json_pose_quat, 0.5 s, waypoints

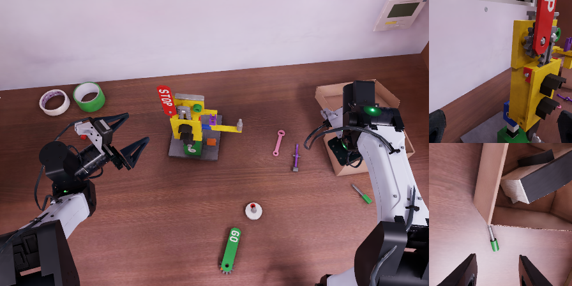R 331 -361 178, 18 -33 -93, 26 -89 36, 33. L 416 169 241, 58 -82 2, -82 -58 1, 84. Camera -1 1 919, 47 -3 -88, -9 -100 -2
{"right": {"position": [0.331, -0.361, 0.178], "rotation": [0.178, 0.971, 0.147, 0.067], "gripper": 0.033}, "left": {"position": [0.416, 0.169, 0.241], "rotation": [0.330, 0.622, -0.319, 0.634], "gripper": 0.084}}

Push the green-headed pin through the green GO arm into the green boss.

{"right": {"position": [0.263, -0.426, 0.109], "rotation": [0.021, 0.974, 0.218, 0.053], "gripper": 0.032}, "left": {"position": [0.416, 0.168, 0.241]}}
